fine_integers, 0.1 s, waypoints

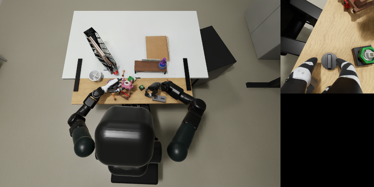R 400 -88 31, -27 41 -87, 89 46 -6, 34, tips 8 45 211, 14 93 203, -3 55 138, -25 64 135, -47 75 136. L 435 84 125, -8 -97 22, 97 -13 -21, 53, tips 5 38 184, 15 141 186, 25 88 133, 47 96 126, 69 107 120. Camera 31 -35 1120, 32 0 -95, 4 -100 1
39985,-8759,3086,-13979,-22564,-2965,3370,801,4471,21084,1397,9272,20303,-255,5465,13774,-2534,6358,13528,-4735,7495,13550,43498,8354,12504,10042,11531,-15442,5322,524,3776,18400,1523,14133,18567,2516,8826,13329,4699,9558,12608,6879,10651,12027

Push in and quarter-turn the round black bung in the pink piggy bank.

39857,-8478,2703,-13929,-22595,-2988,3003,804,4457,21084,1399,9280,20304,-254,5465,13773,-2533,6358,13528,-4734,7496,13550,43478,8382,12473,9946,11556,-15446,369,520,3771,18396,1524,14129,18567,2516,8826,13328,4699,9558,12608,6878,10651,12026
